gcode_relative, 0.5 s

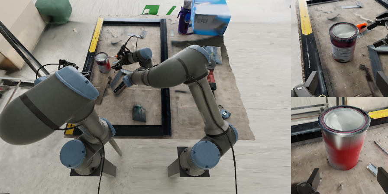R 658 202 95, 25 77 -58, 95 -31 1, 87. L 505 363 191, 77 -28 -58, -34 -94 0, 88. Camera -129 -24 961, 50 0 -86, 1 -100 1

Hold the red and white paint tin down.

T1 G91 G1 X8.9 Y32.5 Z-40.0 A0.0 B0.4 C-0.4 S87.3
T2 G91 G1 X19.5 Y-7.5 Z-14.0
